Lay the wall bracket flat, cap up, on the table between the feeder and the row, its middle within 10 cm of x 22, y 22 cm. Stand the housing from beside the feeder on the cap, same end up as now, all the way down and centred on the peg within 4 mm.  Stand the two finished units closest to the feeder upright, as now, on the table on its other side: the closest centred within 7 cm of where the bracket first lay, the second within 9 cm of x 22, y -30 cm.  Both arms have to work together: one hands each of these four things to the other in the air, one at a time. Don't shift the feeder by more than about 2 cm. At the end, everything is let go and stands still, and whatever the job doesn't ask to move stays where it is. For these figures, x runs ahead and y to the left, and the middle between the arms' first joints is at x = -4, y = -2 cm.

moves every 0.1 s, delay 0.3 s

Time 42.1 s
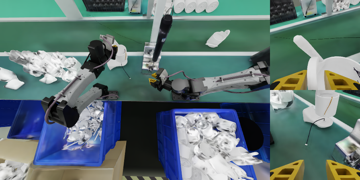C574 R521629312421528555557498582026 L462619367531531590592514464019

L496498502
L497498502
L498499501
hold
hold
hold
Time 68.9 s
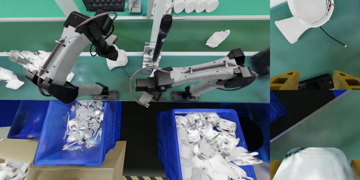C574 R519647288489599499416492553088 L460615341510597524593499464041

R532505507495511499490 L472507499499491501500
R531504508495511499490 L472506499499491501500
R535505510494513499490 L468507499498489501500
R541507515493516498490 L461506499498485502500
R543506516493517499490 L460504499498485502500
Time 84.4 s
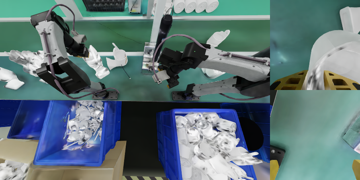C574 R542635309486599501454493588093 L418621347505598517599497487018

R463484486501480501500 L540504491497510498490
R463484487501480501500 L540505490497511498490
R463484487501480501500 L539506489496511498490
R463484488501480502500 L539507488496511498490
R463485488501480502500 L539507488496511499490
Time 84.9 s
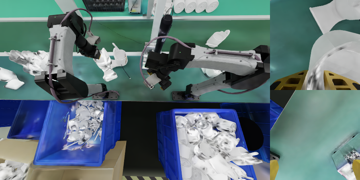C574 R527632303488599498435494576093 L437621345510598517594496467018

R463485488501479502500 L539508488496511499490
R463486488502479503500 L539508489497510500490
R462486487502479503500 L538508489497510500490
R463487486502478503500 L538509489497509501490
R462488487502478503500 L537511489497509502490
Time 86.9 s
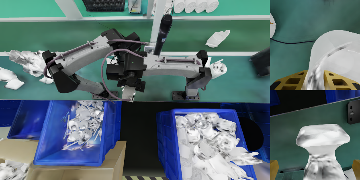C574 R491630291493600495402494519093 L488631328511599507564498423018

R501499494500496500500 L510498507
R500496494500496501500 L509498508
R500496494500497501500 L508498507
R500496494500497501500 L508498507
R500496494500497501500 L508498507
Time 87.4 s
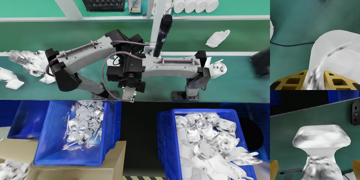C574 R492633291495600495402496518093 L490631328510599508562500422018

R500496494500497501500 L506499505
R500497496 L503499503
R500497498 L501499502
R500497499
R500497500
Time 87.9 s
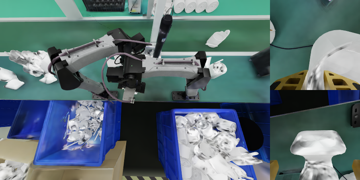C574 R492633290495600495401496516093 L492631329509599508563501422018

R500497500
R500497500
R500497500
R500497500
R500497500
R500497500
R500497500
R500498500
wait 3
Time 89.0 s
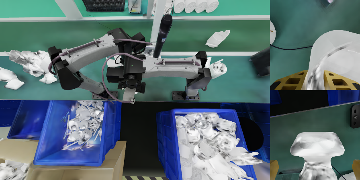C574 R492632289494600495401495515093 L492631330510599509563501422018

R498504500500499501500
R497508499
R498508499
R501508499
R501507499
R501507499
R501506499
R501506499
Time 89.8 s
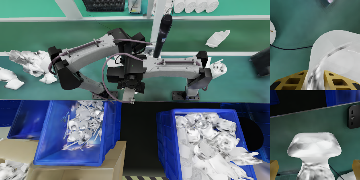C574 R490632289492600495401493515093 L492631330510599509563501422018

R501506499
R501505500
R500507500
R499508500
R500511500
R500512500
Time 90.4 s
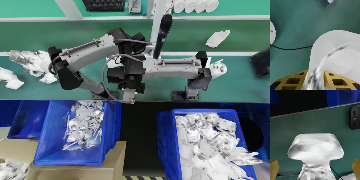C574 R491634289493600495401494514093 L492631330510599509563501422018

R500515500
R499516500
R500516500
R500513500
R500510499
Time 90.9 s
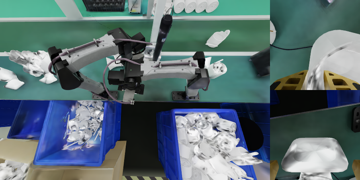C574 R490640289493600495401494514093 L492631330510599509563501422018

R500508500
R500508500
R500508500
R500509500
R500506500
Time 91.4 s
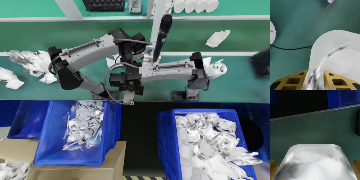C574 R490645289493600495401494514093 L492631330510599509563501422018

R501503500
hold
R500502500501500500477
R500502500501500500477
R501502500501500500482
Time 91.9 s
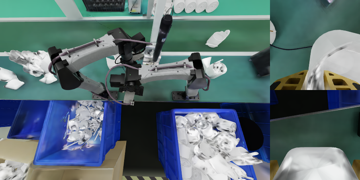C574 R490647289493600495401494514093 L492631330510599509563501422018

R501502500501500500482
R501501500500500499482
hold
hold
hold
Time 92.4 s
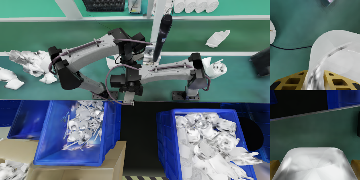C574 R489648289492600495401493514088 L492631330509599509563501422018

L500500500501500499517
L500500500501500499517
L500500500500500499514
R499500502
R499500503
R499500503
R499500503
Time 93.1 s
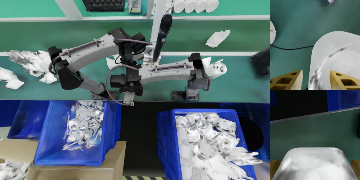C574 R489648288493600494401493514088 L492631330509599509563501422033

R499500503
R499500502 L503487501
R499500502 L506473502
R499500502 L506462505502499498500
R499500502 L503464506503498497500
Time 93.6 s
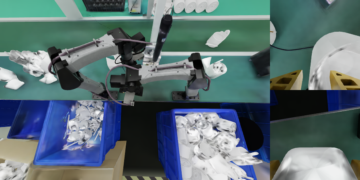C574 R490648288493600494401494514088 L492630330510599509563501422033

R512500496502506499490 L486479506504493497500
R524499491503511498490 L472491507505489495500
R538499488503515497490 L459498505506486495500
R542491487503517500490 L453501501506485496500
R528486492503514503490 L467505501504489499500
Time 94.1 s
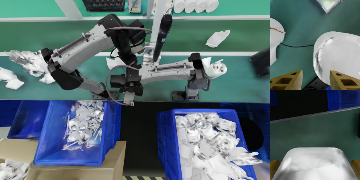C574 R491649288494600495401495515088 L491617331516598514564500423033

R528486495502514504490 L468506501503489499500
R534491496502514502490 L465507500503489499500
R544494498501514501490 L461506498503489498500
R545492499500513502490 L464504496504491497500
R544493504499512502490 L470507496502494498500
